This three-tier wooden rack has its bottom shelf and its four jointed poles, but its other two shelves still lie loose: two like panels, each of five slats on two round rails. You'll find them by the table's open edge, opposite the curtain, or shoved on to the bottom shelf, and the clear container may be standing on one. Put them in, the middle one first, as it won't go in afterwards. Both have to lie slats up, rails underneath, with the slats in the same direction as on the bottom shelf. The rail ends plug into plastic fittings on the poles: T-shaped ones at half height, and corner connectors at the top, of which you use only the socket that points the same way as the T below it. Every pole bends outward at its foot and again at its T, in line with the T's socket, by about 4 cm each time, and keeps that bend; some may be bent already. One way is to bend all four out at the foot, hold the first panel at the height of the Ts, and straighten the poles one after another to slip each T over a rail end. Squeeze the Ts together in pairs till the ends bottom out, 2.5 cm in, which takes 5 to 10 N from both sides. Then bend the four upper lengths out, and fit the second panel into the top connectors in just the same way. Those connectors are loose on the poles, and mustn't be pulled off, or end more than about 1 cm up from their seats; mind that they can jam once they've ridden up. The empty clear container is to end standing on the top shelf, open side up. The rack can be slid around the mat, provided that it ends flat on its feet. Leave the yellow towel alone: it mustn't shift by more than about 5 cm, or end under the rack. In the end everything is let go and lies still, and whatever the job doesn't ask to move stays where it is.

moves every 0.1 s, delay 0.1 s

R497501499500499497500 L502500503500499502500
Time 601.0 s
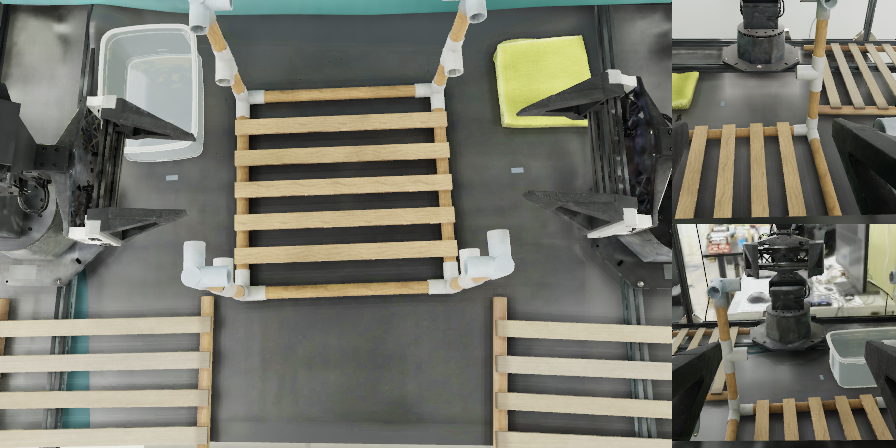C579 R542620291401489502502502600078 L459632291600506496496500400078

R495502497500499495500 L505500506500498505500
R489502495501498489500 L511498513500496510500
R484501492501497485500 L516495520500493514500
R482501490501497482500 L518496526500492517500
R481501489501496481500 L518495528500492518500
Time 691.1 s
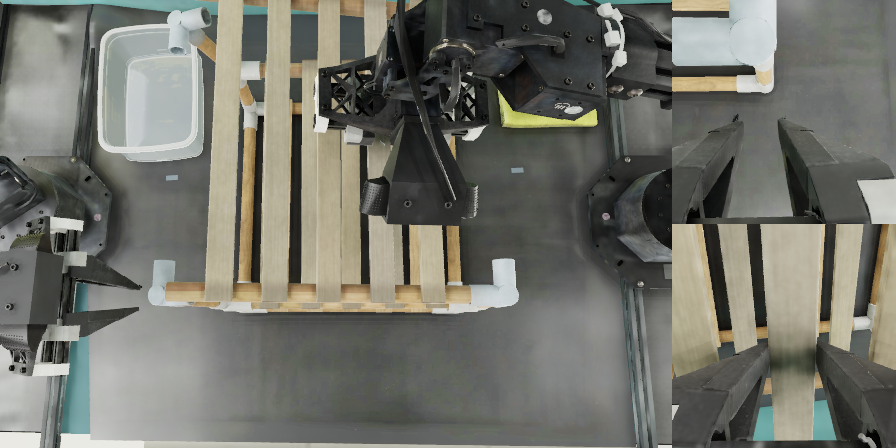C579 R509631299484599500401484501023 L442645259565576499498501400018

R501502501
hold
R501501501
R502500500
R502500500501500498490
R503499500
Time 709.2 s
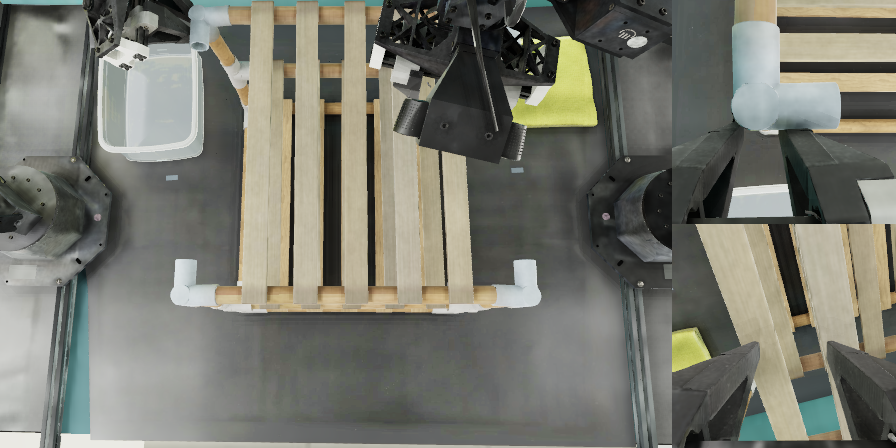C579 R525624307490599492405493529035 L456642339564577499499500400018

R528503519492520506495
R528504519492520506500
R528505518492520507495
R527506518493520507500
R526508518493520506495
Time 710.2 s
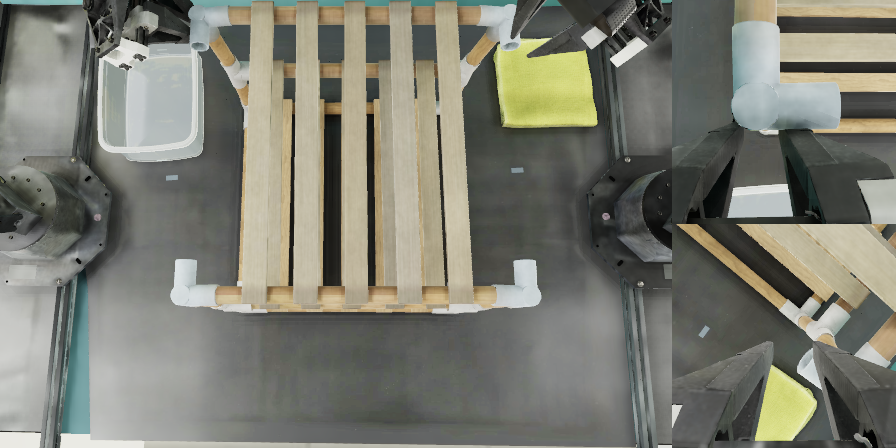C579 R548626323461591487441486580020 L456642339564577499499500400018

R520516516492521507500
R518518516492520507500
R514520515491520507500
R511522516491520507500
R505524516491520507500
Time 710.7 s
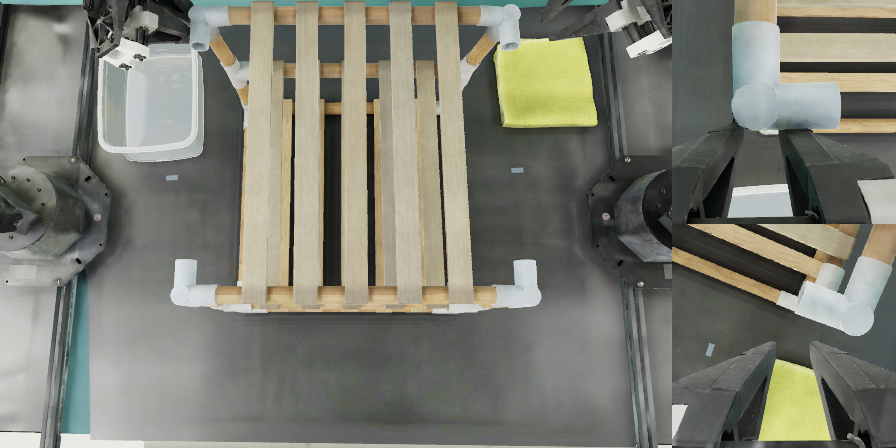C579 R556631330448585492469489594018 L456642339564577499499500400018

R500524516491519507500
R498519511493513505500
R496517508494510504500
R494515507494509504500
R495514507494508503500
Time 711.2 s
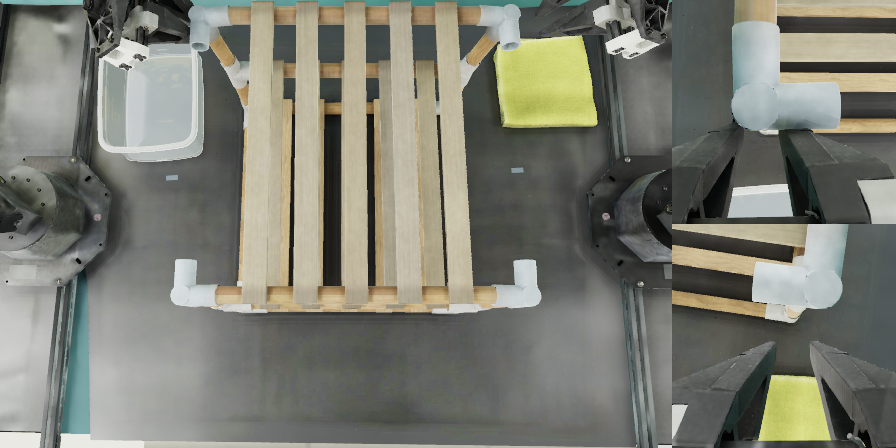C579 R555636335440580497487494599018 L456642339564577499499500400018

R496514507494507503500
R496514506495507502500
R497511504496505501500
R497511503496504501500
R496512503495505502500
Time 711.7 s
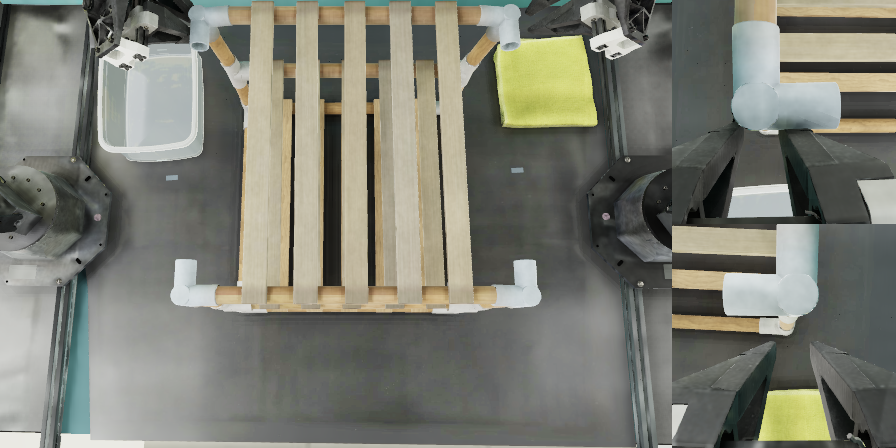C579 R553639338436577500496497600018 L456642339564577499499500400018

R496512504495505501500
R498510502496503500500
R499509501497502500500
R500508500497501500500
R500507500497501500500
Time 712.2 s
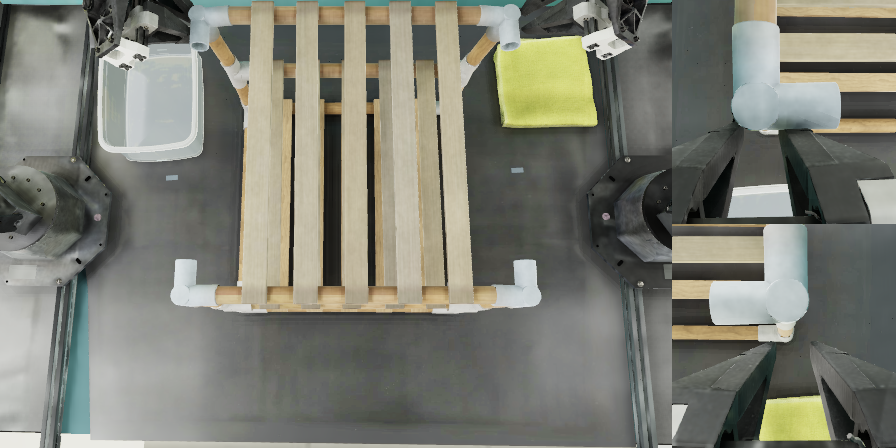C579 R552640338435576500499499600018 L456642339564577499499500400018

R500506500
R500507500497501499500
R500506500
R500504500
hold
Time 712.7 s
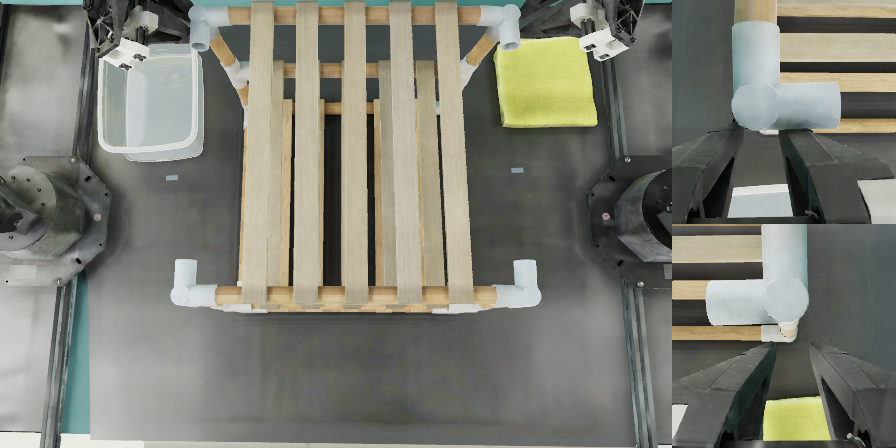C579 R552642338435576499500501600018 L456642339564577499499500400018

hold
hold
hold
R496500500
R491499500
R485497498 L501499499
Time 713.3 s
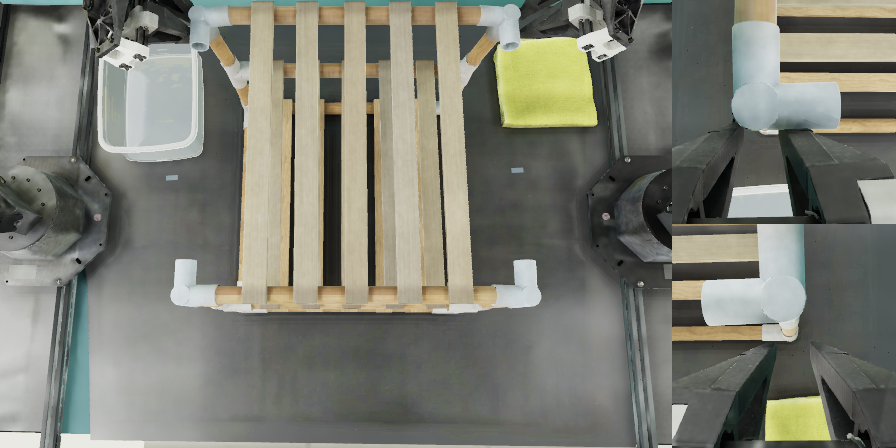C579 R552642339436577499502502600018 L456642339564577499499500400018

R479494496 L502500499
R484493498
R487493498502498502500 L504499499500501500500
R488492498501498502500 L507498498
R486491497501498503500 L509497496500501499500
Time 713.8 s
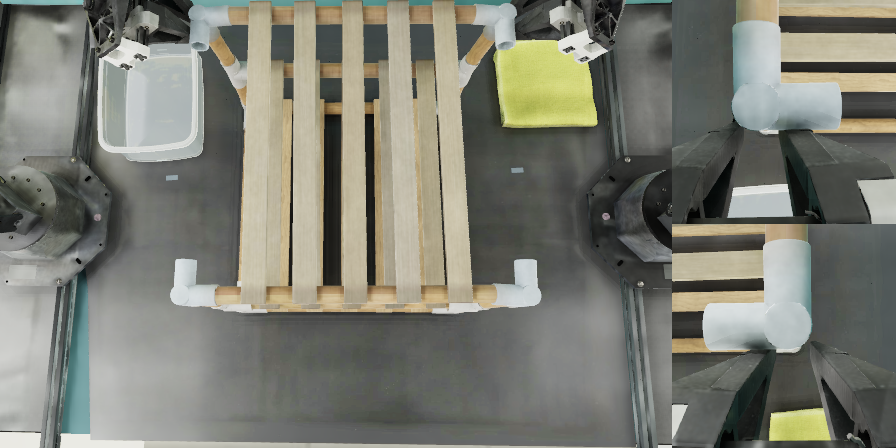C579 R547642338436577499501503600018 L457642339564577499499499400018

R484490495501498503500 L511495495500502498500
R483490494501498503500 L513494494500502497500
R482490494501497504500 L514494493500502497500
R483490493501496504500 L514493494500502497500
R481489493500496505500 L516493492500503497500
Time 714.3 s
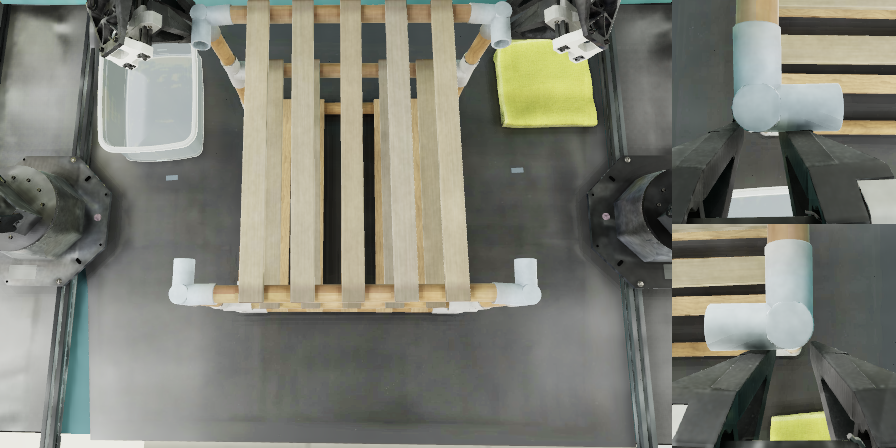C579 R546642338437577499502503600018 L457642339564577500500499400018

R479489492500496505500 L518492491500503496500
R479488492500496505500 L518492490499503496500
R480488491501497505500 L517491490499503496500
R481488492501497505500 L516492490499503496500
R487490494501497504500 L512494492500503498500
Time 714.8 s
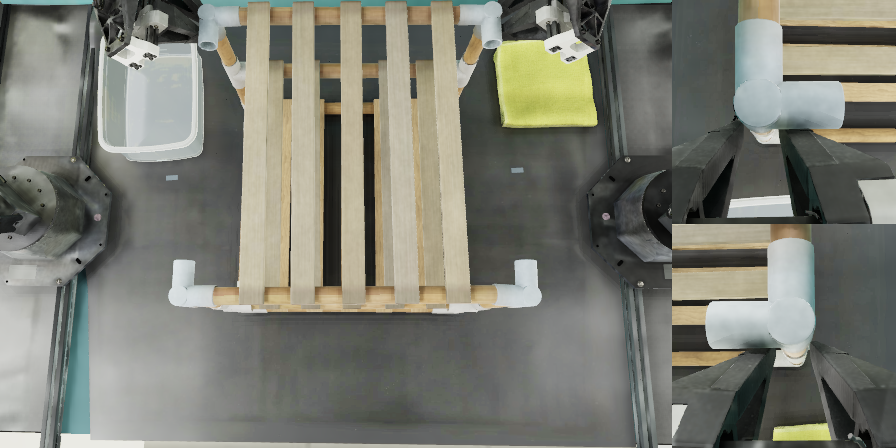C579 R543642338435576498500503600019 L460642339565576499499499400018

R488491494501497503500 L510495492500503498500
R489490494501497503500 L510494492500503498500
R489490494501498504500 L510494492500503498500
R489490494501497504500 L510494492500503498500
R489490494501498504500 L510493492500503497500
R489490494501497503500 L510494492500503497500
R488490494501497504500 L510495492500503498500
R489491494500498503500 L510494492500503497500
R495491495501498503500 L503495493500502498500
R503492497501499502500 L497496494501501499500
R513493492502500500500 L486497488501500501500
R523494487503501497500 L476498483502499503500
R522497475503502496500 L477499472502498505500
